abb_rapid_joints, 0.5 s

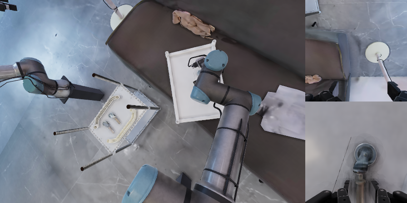R joints 107 -38 69 -116 -87 -230, 673 -209 55, -9 3 -100, 92 -39 -9, 41. L joints 73 -126 111 -102 -82 -16, 372 637 522, 47 0 -88, -2 100 -1, 87. Camera 515 -282 875, -15 28 -95, 62 -72 -31
T_ROB_R: MoveAbsJ [107.0,-37.9,68.9,-116.4,-86.8,-229.7], vmax, fine, tool0;
T_ROB_R: g_MoveTo 41.1;
T_ROB_L: MoveAbsJ [72.9,-126.3,111.1,-102.1,-82.2,-16.4], vmax, fine, tool0;
T_ROB_L: g_MoveTo 87.5;

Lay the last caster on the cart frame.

T_ROB_R: MoveAbsJ [107.1,-37.9,69.4,-117.0,-86.8,-229.6], vmax, fine, tool0;
T_ROB_R: g_MoveTo 0.5;
T_ROB_L: g_MoveTo 87.6;
